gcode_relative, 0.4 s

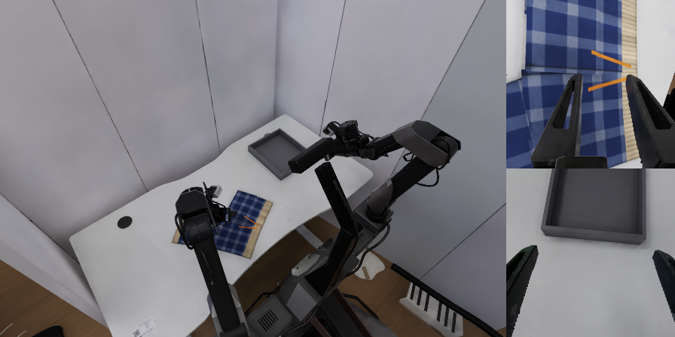R 291 -316 214, 81 4 -58, 5 -100 -1, 92. L 341 96 98, 5 -75 -66, -80 -43 43, 34. Camera -181 390 1019, 52 -41 -75, -63 -78 -2

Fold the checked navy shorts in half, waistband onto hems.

T1 G91 G1 X13.0 Y37.2 Z-21.4 A-0.5 B3.5 C2.2 S79.9
T2 G91 G1 X14.6 Y55.7 Z8.8 A0.0 B0.1 C0.1 S34.3
